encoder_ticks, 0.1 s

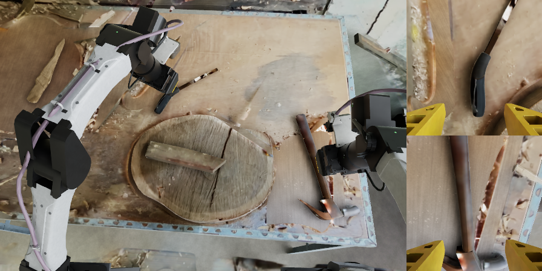R joints -4 80 57 -55 3 -12, 273 -334 114, 20 -6 -98, 14 -99 9, 50. L joints -22 137 129 -63 2 6, 500 106 110, 29 -13 -95, -47 -88 -2, 50. Camera 41 -31 805, 39 2 -92, 2 -100 -1
2007,2959,2692,1427,2081,1906,50,1801,3605,3512,1326,2066,2118,50

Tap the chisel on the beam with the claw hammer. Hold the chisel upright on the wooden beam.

done
